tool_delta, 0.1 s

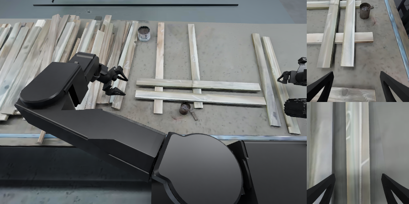R 770 697 490, 6 90 43, 99 1 -15, 76. L -145 593 384, 71 70 -4, -7 1 -100, 80. Camera 752, -1 89 45, 100 1 0

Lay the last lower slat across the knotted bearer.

R498499501500500499499 L500500500500500500502
